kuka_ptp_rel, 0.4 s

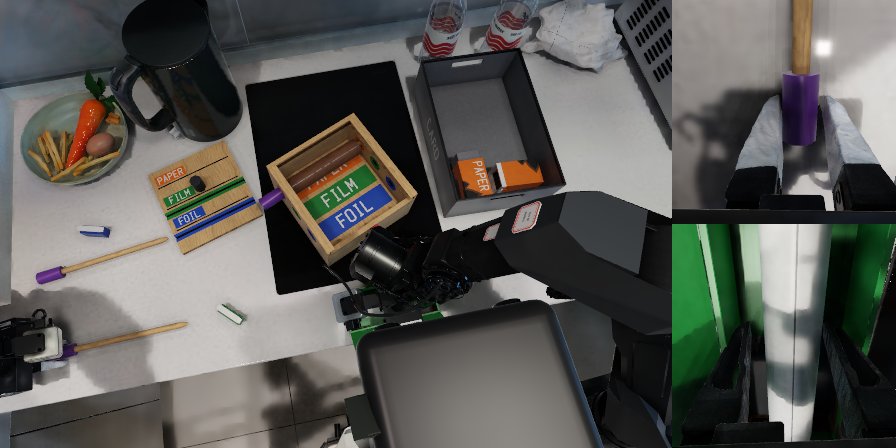R joints 49 115 -58 15 -6 -42, 222 -63 22, 1 18 -98, 100 -2 0, 37. L joints 39 122 -74 41 -26 132, 276 480 10, -1 -31 -95, -100 1 0, 19. Camera 162 40 743, 29 -7 -96, -24 -97 0

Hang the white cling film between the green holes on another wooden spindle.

R: PTP_REL {A1 0.18, A2 0.00, A3 0.23, A4 -0.70, A5 -0.14, A6 0.29}
R: GRIP(0.0)
L: GRIP(0.0)
